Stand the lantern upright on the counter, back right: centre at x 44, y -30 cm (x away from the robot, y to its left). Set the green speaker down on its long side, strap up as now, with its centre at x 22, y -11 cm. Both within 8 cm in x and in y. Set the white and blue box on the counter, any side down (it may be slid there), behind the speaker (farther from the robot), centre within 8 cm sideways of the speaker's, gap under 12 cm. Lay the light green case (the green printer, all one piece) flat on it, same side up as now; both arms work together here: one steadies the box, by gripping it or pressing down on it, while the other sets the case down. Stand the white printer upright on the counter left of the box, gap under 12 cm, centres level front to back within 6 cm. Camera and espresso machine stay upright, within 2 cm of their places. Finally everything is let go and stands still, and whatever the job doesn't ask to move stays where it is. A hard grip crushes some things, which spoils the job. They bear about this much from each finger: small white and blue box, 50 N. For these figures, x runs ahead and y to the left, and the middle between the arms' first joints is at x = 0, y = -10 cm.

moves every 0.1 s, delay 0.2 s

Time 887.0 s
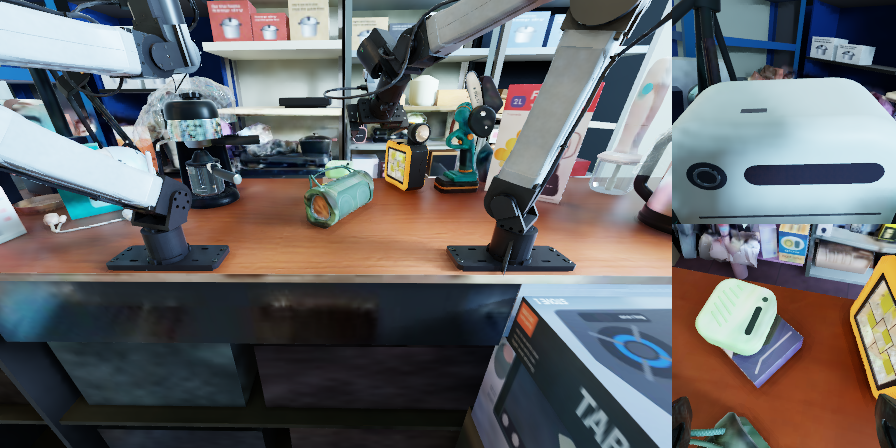C525 R520524442484565574598499522098 L398480421426492567567487573084

L579497535493528513490
L579507537493526513490
L579513538493525512490
L575524538494522510490
L571531538495521508490
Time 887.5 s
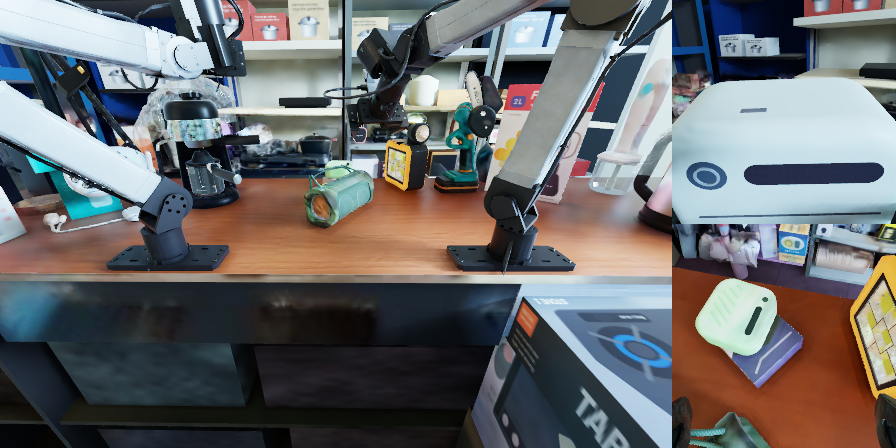C525 R520524442484565574598499522098 L429482434457492590590503544084

L565542538494519507490
L561552537493518507490
L555563536492516505490
L550571535491516504490
L539578533491515500490
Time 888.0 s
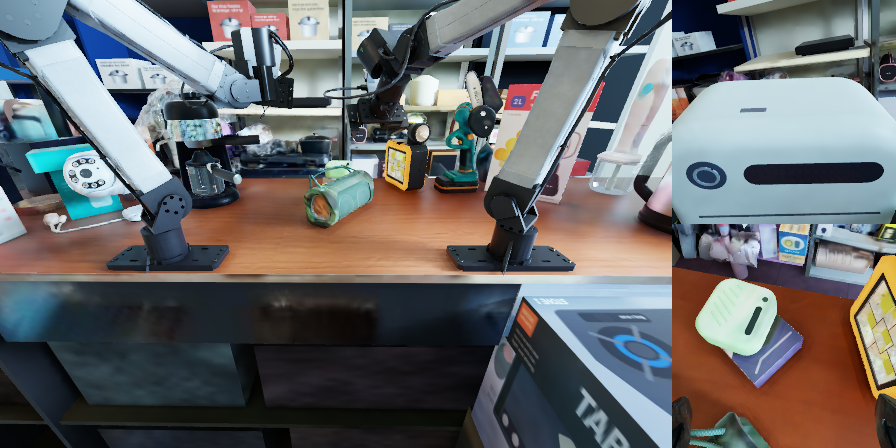C525 R520524442484565574598499522098 L454499449478498598596516522084

L530581532491514497490
L516581529491512493490
L505579526491510489490
L498569519491508486490
L495560515491507484490
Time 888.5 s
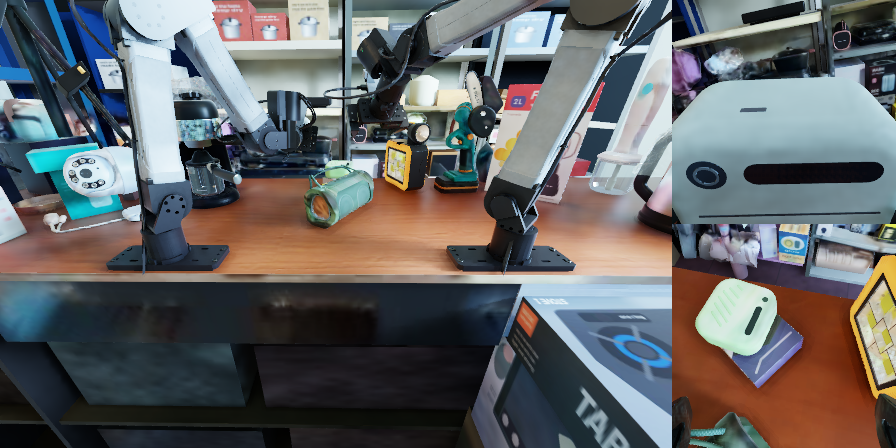C525 R520524442484565574598499522098 L467529462494507600599515505084

L497544509494506488490
L500533505496504492490
L501528502497503496490
L500527502498502498490
L498528502
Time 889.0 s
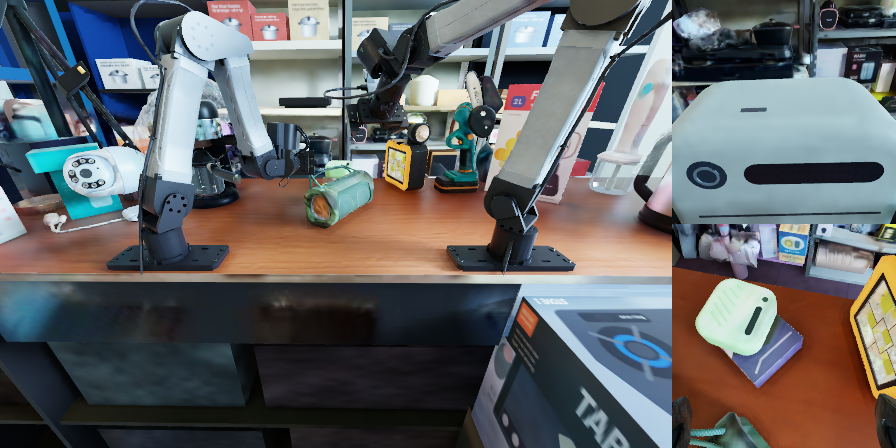C525 R520524442484565574598499522098 L466547466501514599600501499084

L497529502497501501490
L497528501497500501490
L496527502
L496521502
L497514502
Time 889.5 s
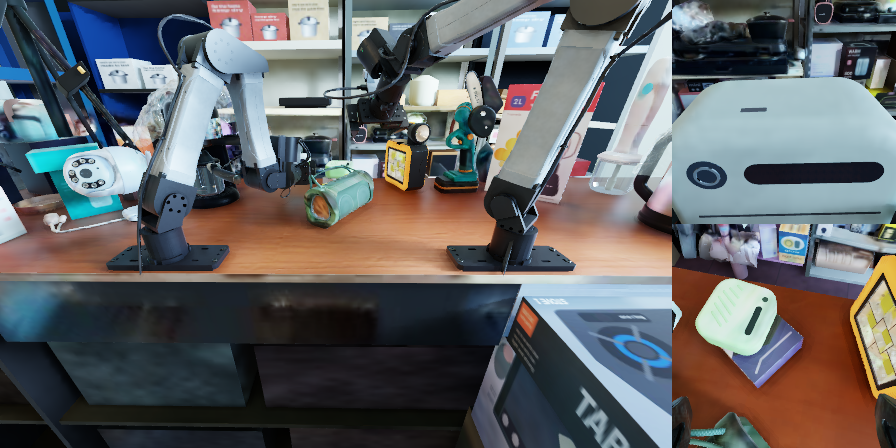C525 R520524442484565574598499522098 L467555466503515599600500497084

L497507503
L497506503
L497506503
L497506503
L497506503499500500514
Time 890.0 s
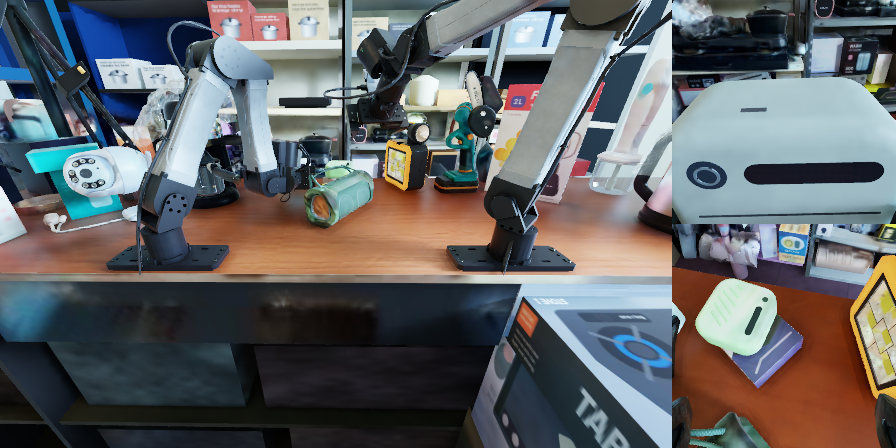C525 R520524442484565574598499522098 L466558465503516599600500497084

L499503503500500500514
L501501502500501500510
L501503502
L501503502
L501502501
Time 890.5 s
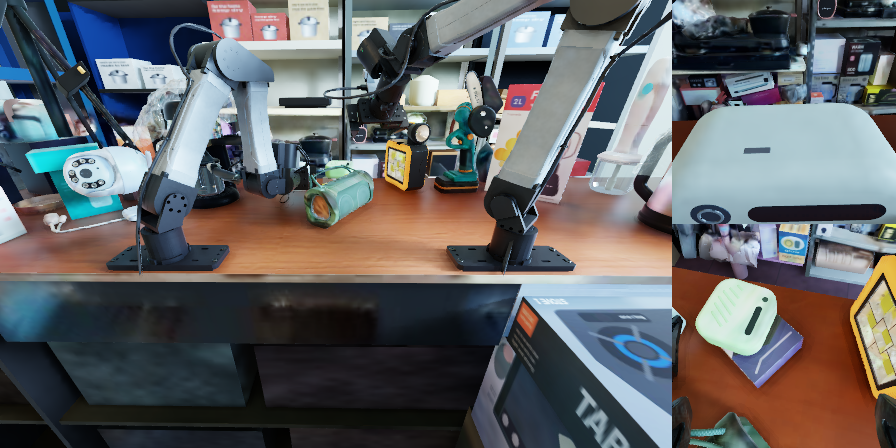C525 R520524442484565574598499522098 L465558466502516599600500498097

L501502500
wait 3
L501491498
L503481495
L503466488
L502452482504500496500
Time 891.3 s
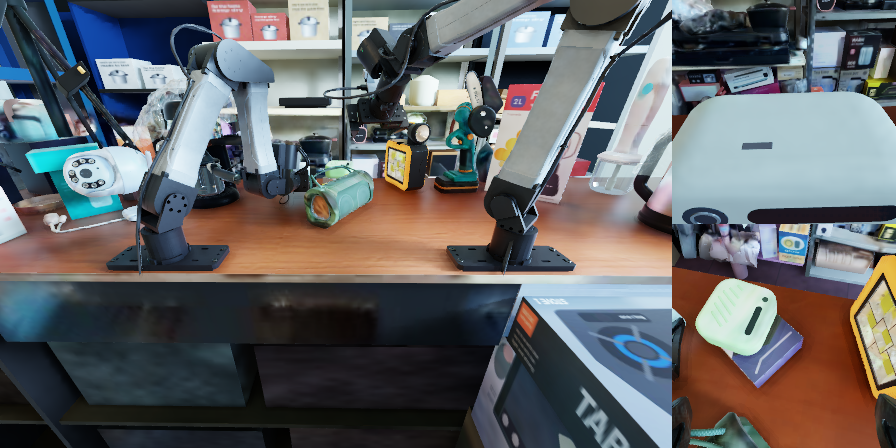C525 R520524442484565574598499522098 L465561466502519598600502497097

L499454474503499497500
L497459471502499498500
L500459472502498499500
L504457475502498499500
L506458478503498498500
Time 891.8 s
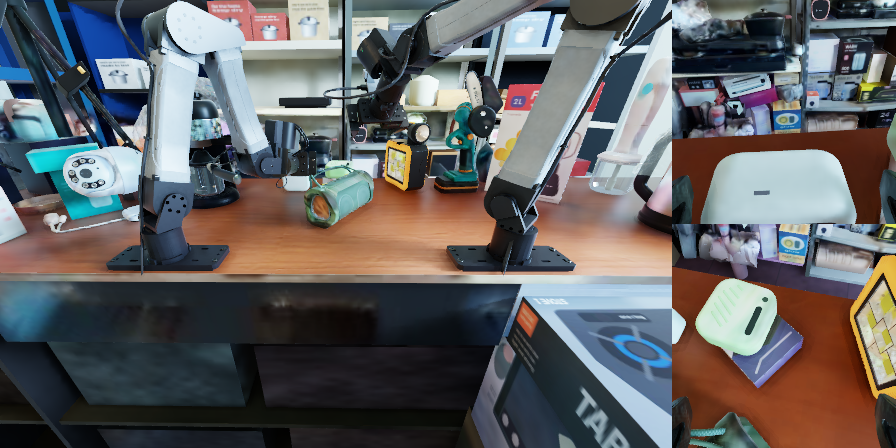C525 R520524442484565574598499522098 L467546460504519598600501496097

L506459483504497497500
L503471489504497497500
L501478495504497496500
L499485497503497497500
L500487498503498497500
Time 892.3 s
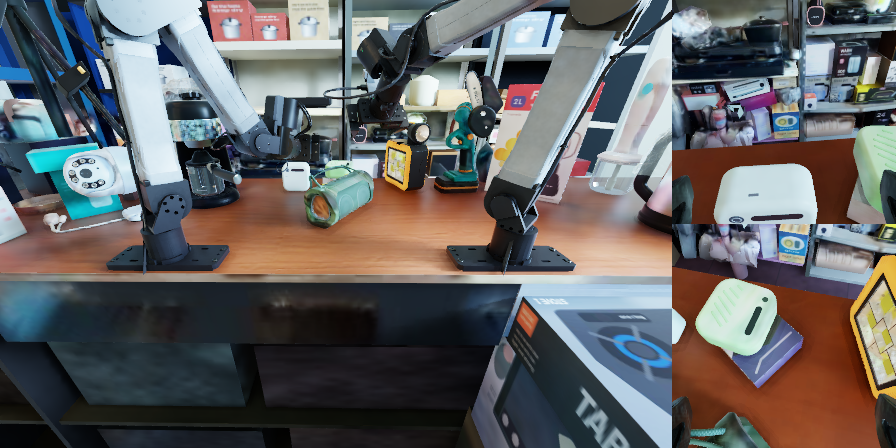C525 R520524442484565574598499522098 L470535453504519598600502495097

L501485498503498497500
L501485498503499497500
L501487498503499497500
L500493499
hold
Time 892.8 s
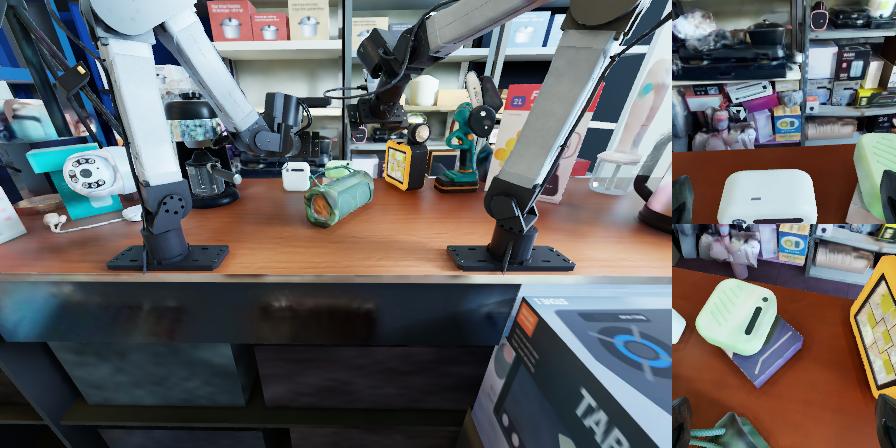C525 R520524442484565574598499522098 L469532453503517598600501497097

hold
hold
hold
hold
hold
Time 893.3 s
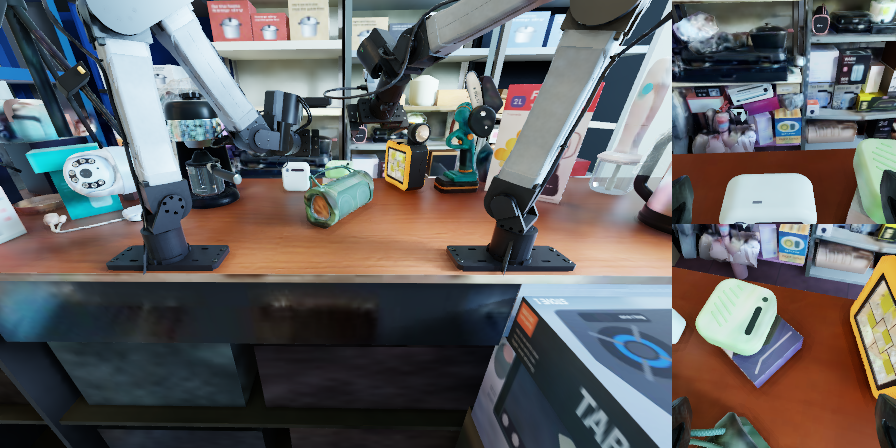C525 R520524442484565574598499522098 L469531453502517599600500498097

hold
hold
hold
hold
hold
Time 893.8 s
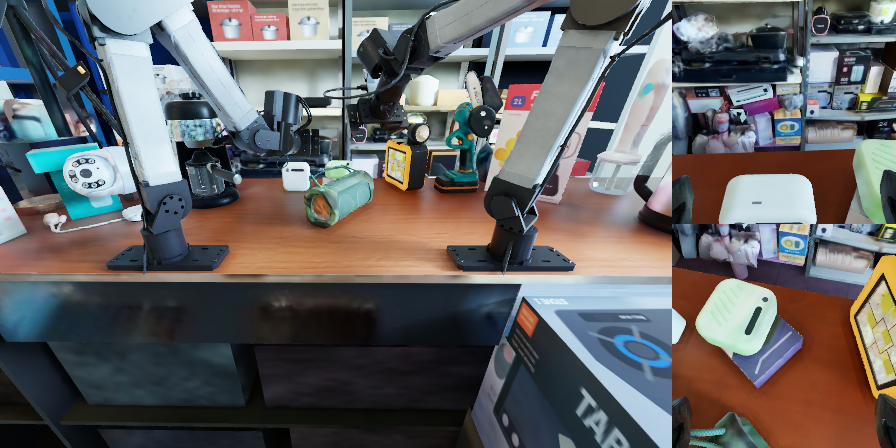C525 R520524442484565574598499522098 L469531453502516599600500498097

hold
hold
hold
hold
hold
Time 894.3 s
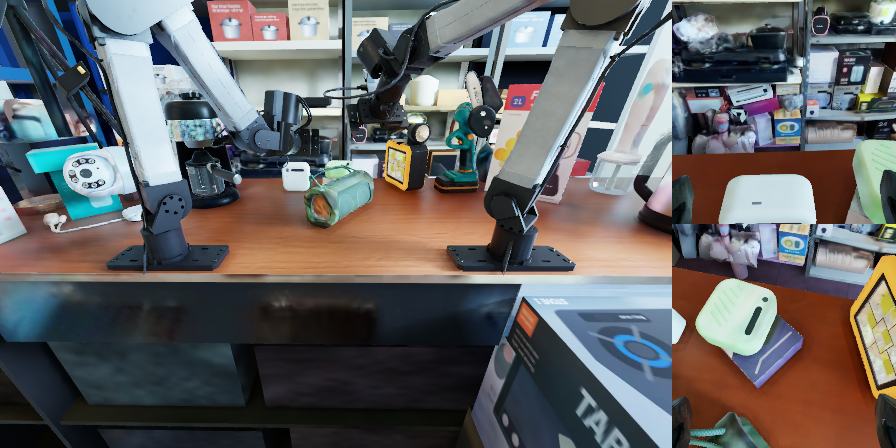C525 R520524442484565574598499522098 L469531453502516599600500498097

done
